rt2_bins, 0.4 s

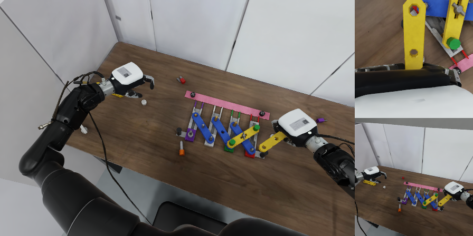R 442 -180 95, 0 -2 -100, 63 78 -1, 29, tips -46 133 169, -43 178 166, -39 122 101, -55 121 97, -76 122 92. L 445 353 132, 12 -34 -93, 73 -60 32, 40, tips 30 127 177, 28 184 175, 27 120 107, 46 120 106, 67 124 106. Camera 56 99 807, 42 13 -90, 31 -95 0

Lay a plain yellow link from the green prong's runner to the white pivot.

0 127 216 126 128 129 121 218 128 128 128 128 128 128 128 128 128 128 128 128 128 128 128 128 128 128 128 128 128 127 128 128 128 128 128 128 128 128 128 128 128 128 128 128 128
